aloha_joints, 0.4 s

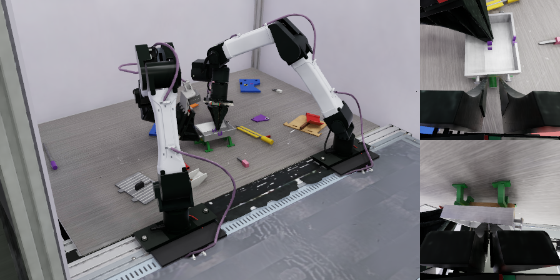R joints 28 129 103 -69 -23 53, 302 -39 53, -27 31 -91, -46 -87 -16, 0. L joints -21 116 69 -31 63 76, 306 42 44, -22 -88 -43, -97 24 0, 21. Camera -726 720 745, 71 -50 -50, -58 -82 0
[-0.360, 2.026, 1.212, -0.543, 1.104, 1.333, 0.24, 0.488, 2.256, 1.797, -1.211, -0.399, 0.919, 0.00]

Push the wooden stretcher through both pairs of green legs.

[-0.246, 2.009, 1.343, -0.873, 1.030, 1.494, 0.25, 0.492, 2.225, 1.957, -1.379, -0.393, 0.921, 0.00]
